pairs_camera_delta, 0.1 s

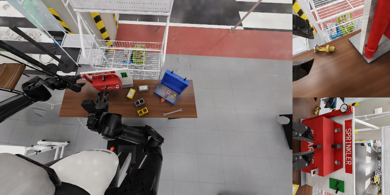R -295 -42 646, -10 -76 64, 99 -11 3, 23. L -552 -154 827, 17 -24 96, -40 87 29, 47. Camera 854, 0 -26 -97

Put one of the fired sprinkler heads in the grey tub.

R: position x=+0 y=+0 z=+0 rotation rx=-0.1 ry=+0.1 rz=+0.0 grip=+1 | L: position x=-2 y=-2 z=+9 rotation rx=-0.2 ry=-0.1 rz=-0.2 grip=+1
